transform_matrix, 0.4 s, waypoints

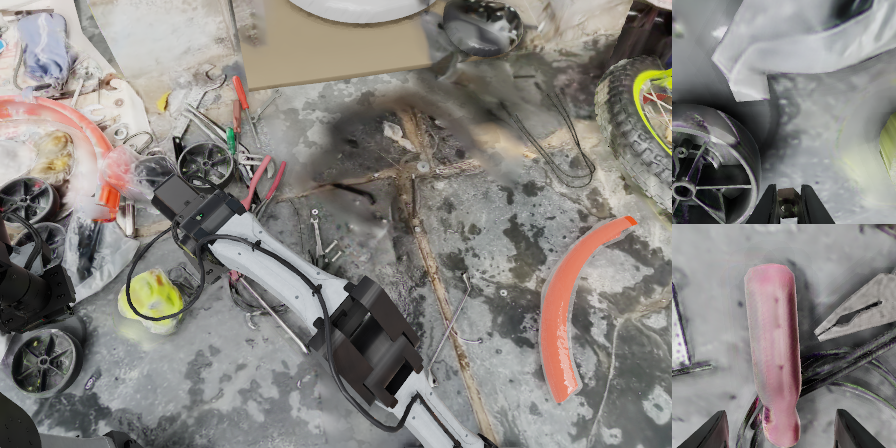R 339 141 69, 18 16 -97, 65 -76 -1, 49. L 239 391 87, -2 -1 -100, 48 -88 0, 11. Camera 51 -50 859, 40 0 -91, -1 -100 0
right matrix: 0.741 0.648 0.176 0.339 0.628 -0.762 0.161 0.141 0.238 -0.009 -0.971 0.069; gripper: 0.049
left matrix: 0.879 0.475 -0.020 0.239 0.475 -0.880 -0.006 0.391 -0.020 -0.004 -1.000 0.087; gripper: 0.011

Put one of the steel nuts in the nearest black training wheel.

right matrix: 0.723 0.663 0.194 0.338 0.638 -0.749 0.180 0.150 0.265 -0.006 -0.964 0.078; gripper: 0.050
left matrix: 0.905 0.425 -0.003 0.214 0.425 -0.905 -0.001 0.407 -0.003 0.000 -1.000 0.081; gripper: 0.000
